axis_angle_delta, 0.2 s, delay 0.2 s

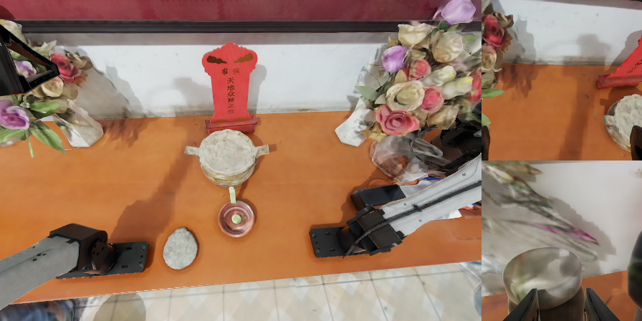R 283 -663 174, 98 -19 1, -19 -98 -4, 32. L 177 276 405, 78 -12 -62, -5 -99 12, 98. Camera -80 -1 566, 54 -6 -84, -7 -100 3

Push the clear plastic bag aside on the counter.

right position: -1.3 0.8 -1.7; rotation: 0.65 0.71 -0.28 8.1; gripper: 9.1
